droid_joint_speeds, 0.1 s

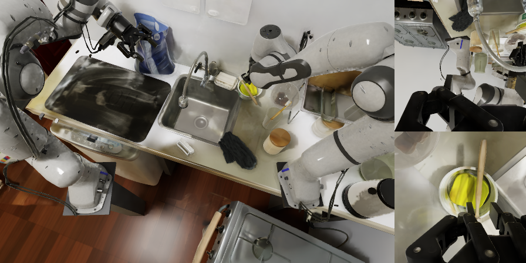R joints 25 -5 1 -147 -12 148 10, 428 -283 154, 14 -5 -99, -40 91 -10, 30. L joints -39 3 28 -117 -55 87 119, 406 168 366, -48 -73 -49, 86 -51 -9, 89. Camera -245 -2 1070, 41 -1 -91, -2 -100 0

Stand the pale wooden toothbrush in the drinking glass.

[-0.02, 0.32, 0.00, 0.09, -0.10, 0.22, 0.09, 0.66, 0.00, 0.00, 0.00, 0.00, 0.00, 0.00, 0.00, 0.00]
